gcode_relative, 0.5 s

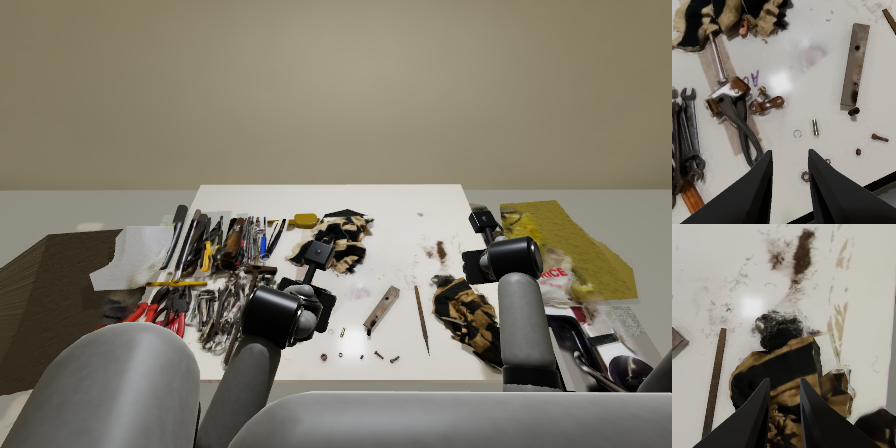R 511 -233 141, 53 8 -84, 14 -99 0, 19. L 408 102 170, 54 -23 -81, -39 -92 -1, 22. Base. Camera 64 61 738, 70 1 -71, 1 -100 0

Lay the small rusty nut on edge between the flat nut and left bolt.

M2
